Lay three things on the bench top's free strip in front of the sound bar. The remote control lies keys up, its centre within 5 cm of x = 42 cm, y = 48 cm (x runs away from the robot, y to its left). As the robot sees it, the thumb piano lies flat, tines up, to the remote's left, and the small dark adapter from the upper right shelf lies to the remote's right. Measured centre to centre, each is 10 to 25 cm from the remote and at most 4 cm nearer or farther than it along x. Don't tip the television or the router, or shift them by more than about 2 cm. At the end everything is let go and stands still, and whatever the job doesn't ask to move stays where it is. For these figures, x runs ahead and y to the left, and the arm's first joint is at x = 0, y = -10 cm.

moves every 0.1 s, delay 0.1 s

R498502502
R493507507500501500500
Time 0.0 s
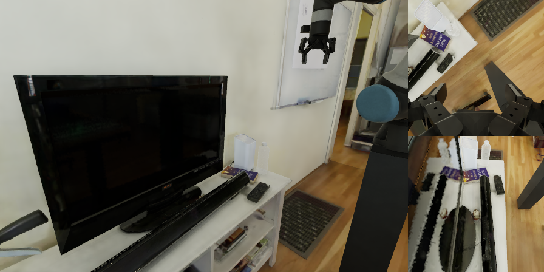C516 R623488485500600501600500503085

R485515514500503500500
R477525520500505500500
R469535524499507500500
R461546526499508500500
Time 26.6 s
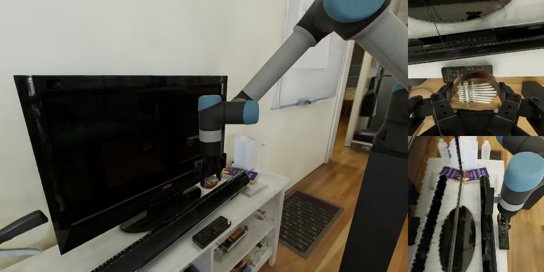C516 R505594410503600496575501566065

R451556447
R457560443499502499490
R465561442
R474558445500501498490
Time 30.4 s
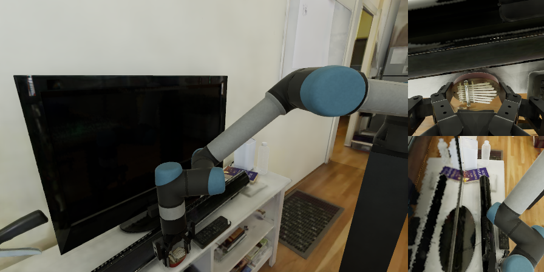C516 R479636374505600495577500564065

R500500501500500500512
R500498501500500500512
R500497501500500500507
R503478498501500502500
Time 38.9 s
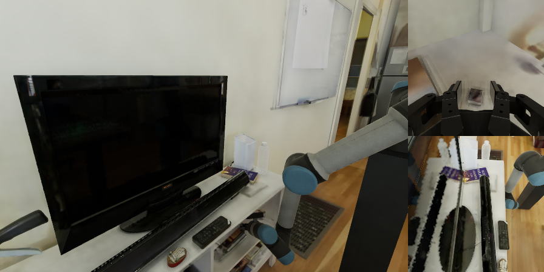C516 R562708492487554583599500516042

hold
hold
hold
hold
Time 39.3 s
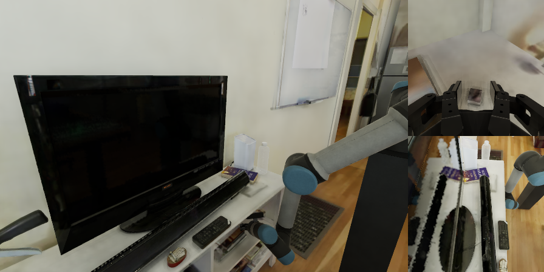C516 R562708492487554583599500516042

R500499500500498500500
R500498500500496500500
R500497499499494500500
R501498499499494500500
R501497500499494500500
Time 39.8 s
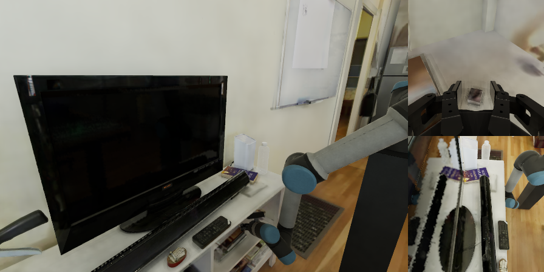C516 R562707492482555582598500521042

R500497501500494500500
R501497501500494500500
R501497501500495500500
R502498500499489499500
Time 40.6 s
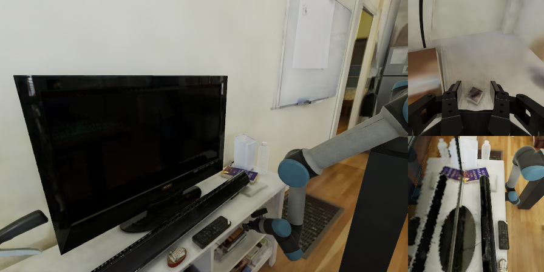C516 R562706491461558572588499548042

R499501501498477498500
R500502501498477498500
R499501501499478499500
R500501500498478499500
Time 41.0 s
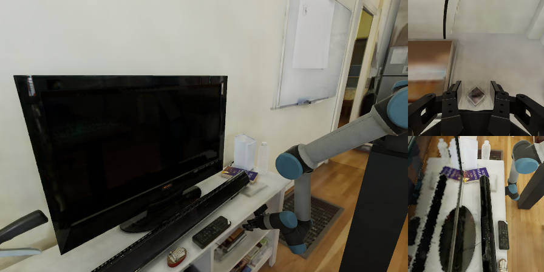C516 R561707492443560556570499571042

R500501500498478498500
R499502500499484499500
R498502501500490499500
R498502501500494500500
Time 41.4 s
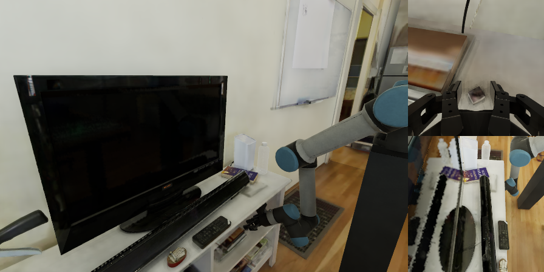C516 R561707491433562540551500586042

R500502501499494499500
R499502502500494500500
R499502501500494500500
R499502502500494500500
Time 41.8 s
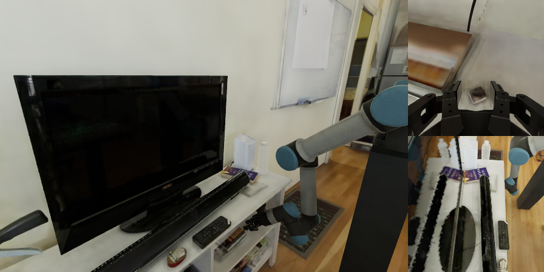C516 R560708491430563534544500590042

R500502501499496500500
R500502501500497500500
R499501501
R499502501500498500500
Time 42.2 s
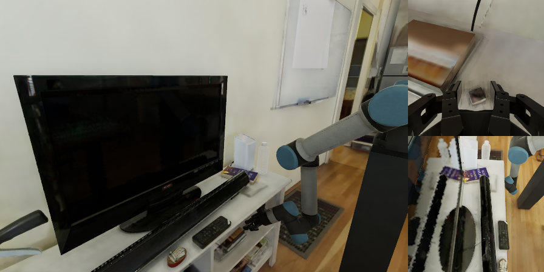C516 R560709492428563530539500592042

R499503501
R500503501500498500500
R500503500500498500500
R500503500500497499500
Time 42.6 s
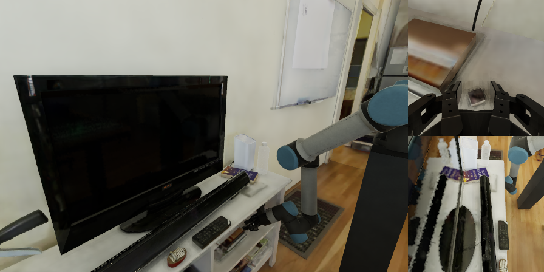C516 R559710492428563529537500593042

R500504499
R500504500500498500500
R499503501
R499502501500498500500
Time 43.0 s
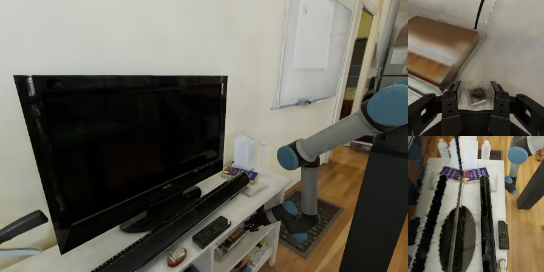C516 R559711492427563527534500594042

hold
hold
hold
hold
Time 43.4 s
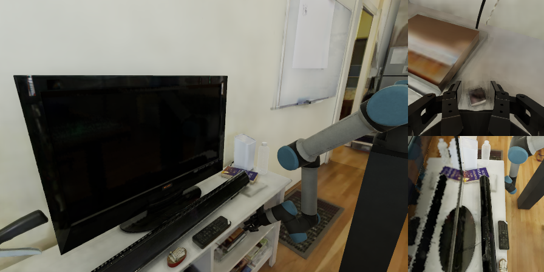C516 R559711492427563526533500594042

R501500500500500500460
R501500500500500500460
R500499500500500500460
R500499500500500500475
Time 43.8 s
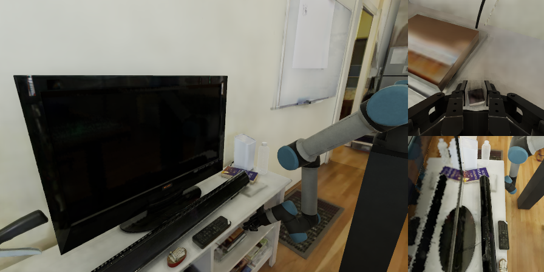C516 R559711492427563526533500594023

R500499500500500500479
R500499500500500500479
R500499500500500500479
hold
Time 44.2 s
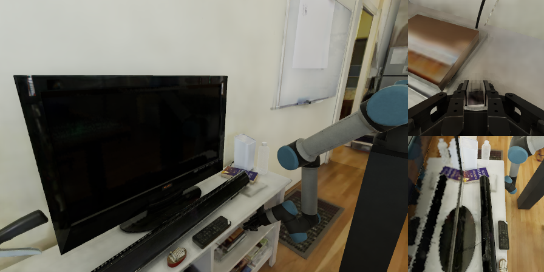C516 R559711492427563526533500594021

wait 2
R504489491500502500490
R509478481500504500490
R513468464500508500490
R514467455500511500490
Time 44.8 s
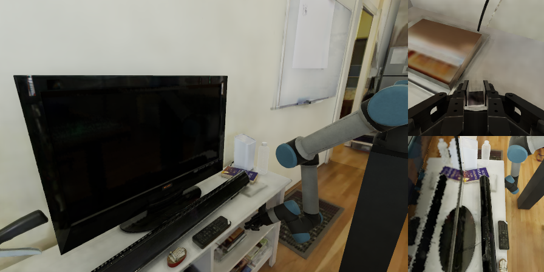C516 R561706487428563528536500593021

R514466447500513500490
R514467448500514500490
R513466448500514500490
R514467448500514500490
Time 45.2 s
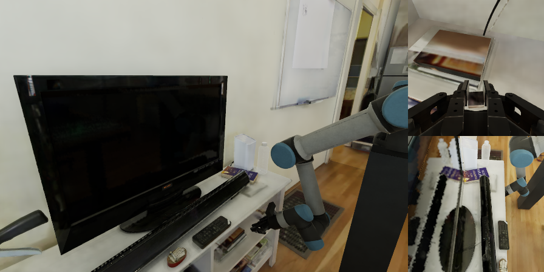C516 R566694469433563540551500586021

R513466448500513500490
R513466448500513500490
R508461450500511500490
R504458452500510500490
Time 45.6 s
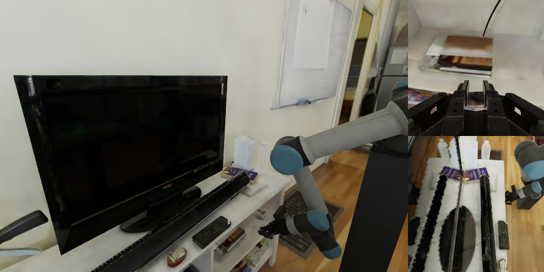C516 R571681450441563550564500576021

R494454457500507500490
R488452461500505500490
R480450467
R477449471
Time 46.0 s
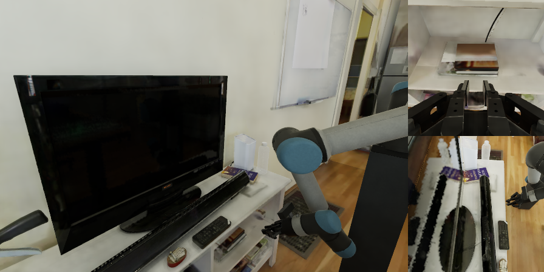C516 R569664435445563555571500571021

R473448474500499500490
R472448475500498500490
R471448476
R471448478500498500490
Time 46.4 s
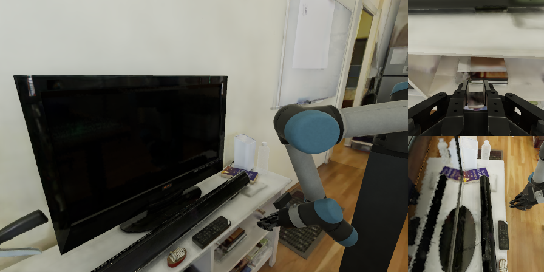C516 R559645425445563554570500571021

R464453492
R458458506
R453463519
R453465523
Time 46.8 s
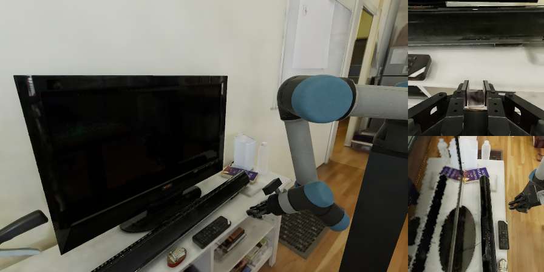C516 R546629423444563553569500572021

R469479516
R487491507
hold
hold
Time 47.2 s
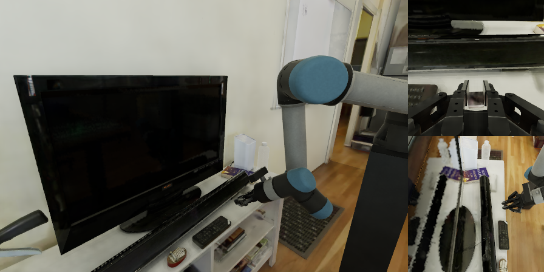C516 R536621428444563553569500572021

R499504501
R498508502
R498511503
R498512503
R499512503
R499512502
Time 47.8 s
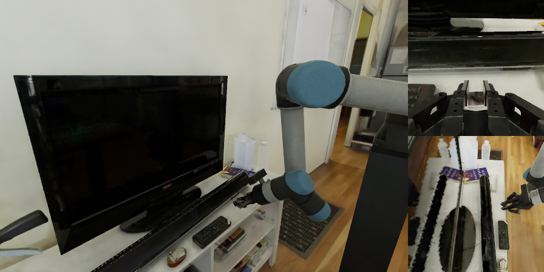C516 R535624429444563554569500572021

R499511502
R499510502
R500510502
R500509502
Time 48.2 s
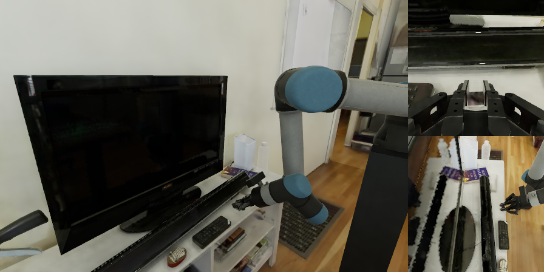C516 R534627430443563554569500572021

R500509502
R500508502
R501508502
R501505501
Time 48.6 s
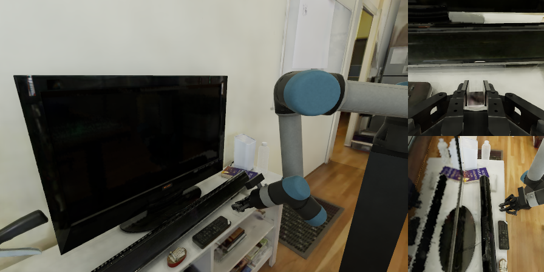C516 R533630430444563554569500572021

R501505501
R501505500
R501506500
R501506500
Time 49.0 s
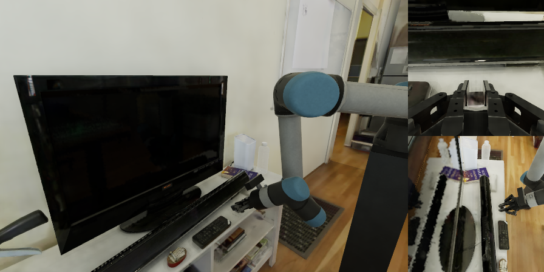C516 R533631431444563554569500572021

R501506501
R501506500
R502506500
R502505500
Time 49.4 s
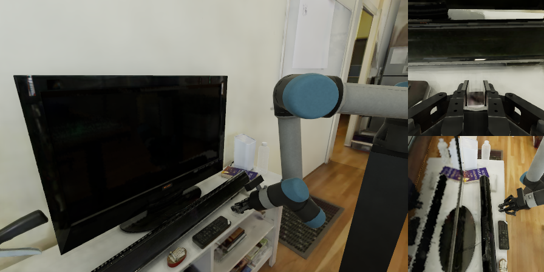C516 R533632431444563554569500572021

R502505501
R501505501
R501506500
R501506500
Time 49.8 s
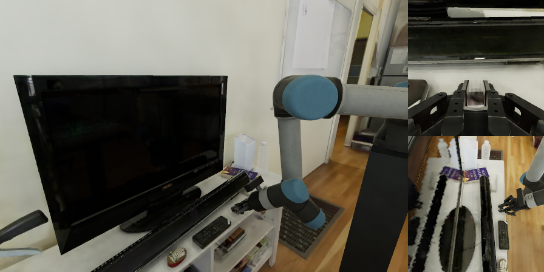C516 R533633431444563554569500572021

R501506500
R501505500
R502504500
R502503500
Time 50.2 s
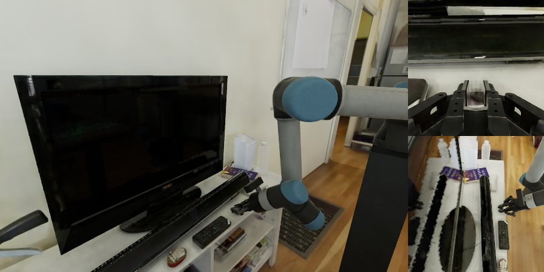C516 R533634431443563554569500572021

R502503500
R501502500
hold
hold
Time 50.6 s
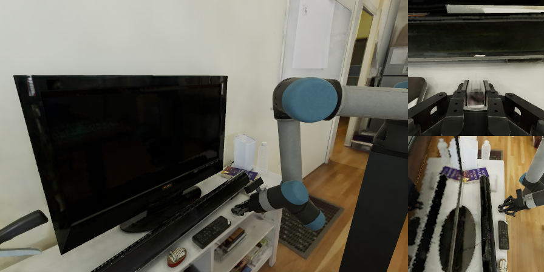C516 R533634431444563554569500572021

R500500500500500500539
R500500500500500500539
R500498500500500500539
R500497500500500500529
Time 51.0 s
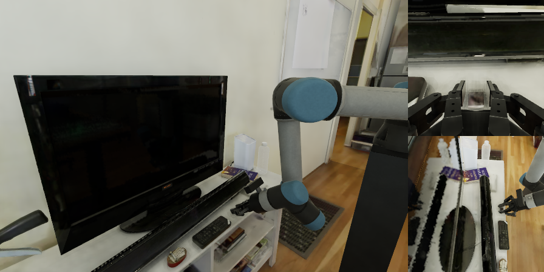C516 R533634431444563554569500572038

R504486496500500500517
R508476491
R514463485498500498500
R516458481496500496500
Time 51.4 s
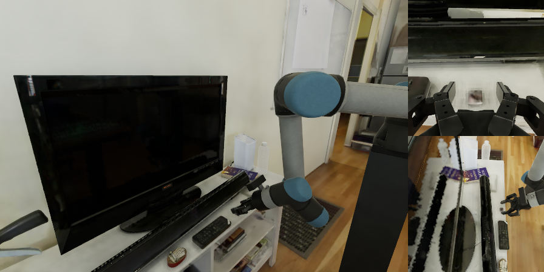C516 R536629429444564553569500573060

R518454479494500495500
R518454478494500495500
R519454478494500495500
R519454478495500495500
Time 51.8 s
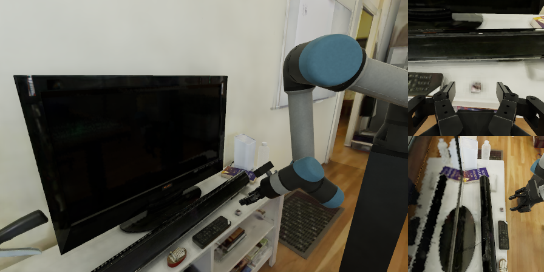C516 R543614422449571549569500572060

R511470486497500497500
R504485493
R499498499
R499498499
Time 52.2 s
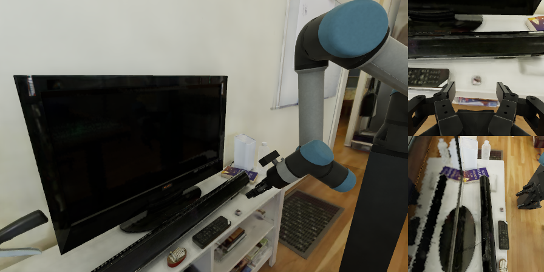C516 R547605417452574546569499572060

R499498499
R499498499
hold
hold
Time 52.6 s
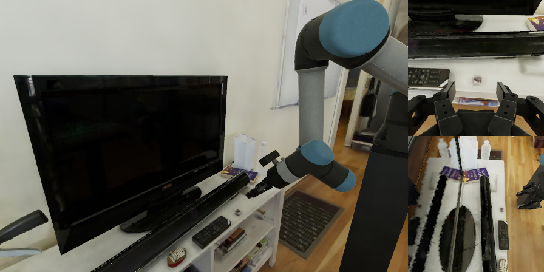C516 R547605417452574546569500572060

hold
hold
hold
hold
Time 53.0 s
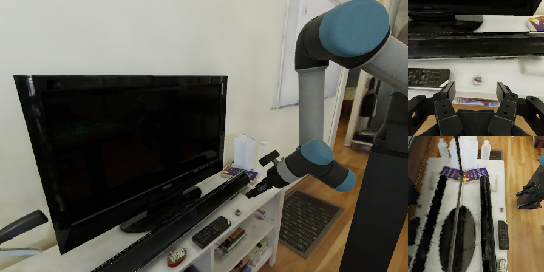C516 R546605417452574546569500572060

hold
hold
hold
hold
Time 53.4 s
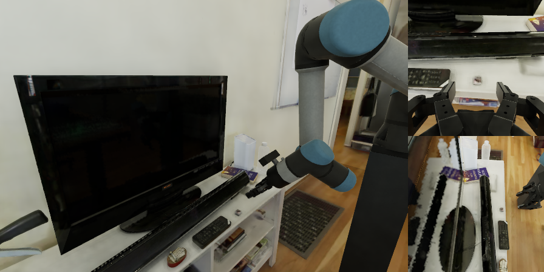C516 R546605417452574546569500572060

done
